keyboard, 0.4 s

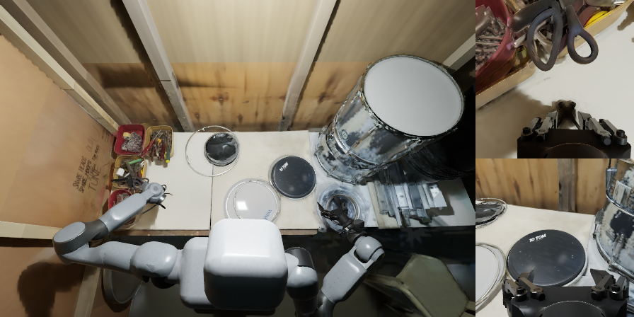R 430 1198 226, -29 59 76, 94 2 34, 89. L -468 1360 294, -28 94 20, 57 -1 82, 34. Camera 1381, -1 94 35, 100 1 0

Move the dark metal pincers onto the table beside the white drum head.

L> f6
